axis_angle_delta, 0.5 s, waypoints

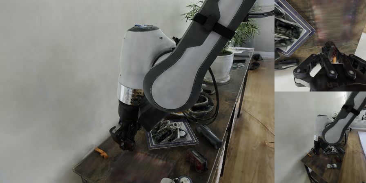R 673 104 53, 21 4 -98, 8 99 6, 34. Camera 379 434 431, 53 -73 -42, -83 -56 -7

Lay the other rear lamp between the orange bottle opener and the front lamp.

position: -1.6 -0.1 1.6; rotation: 0.36 0.93 -0.06 1.8; gripper: 0.0
